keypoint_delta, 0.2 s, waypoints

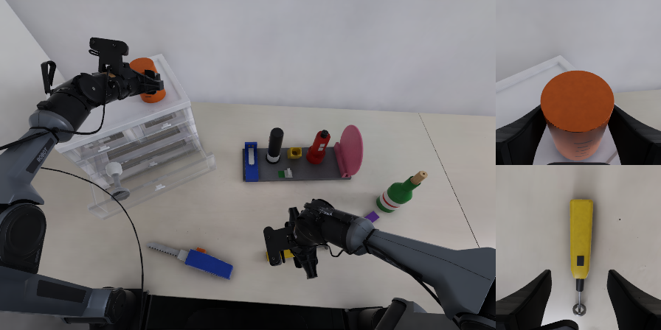R 131 648 149, 2 100 0, -17 0 99, 59. L -267 408 524, 14 49 86, 99 1 -16, 64. Camera 709, 1 85 53, 100 -1 0

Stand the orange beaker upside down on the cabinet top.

R499498502499500504500501495 L499510502458503505540503491
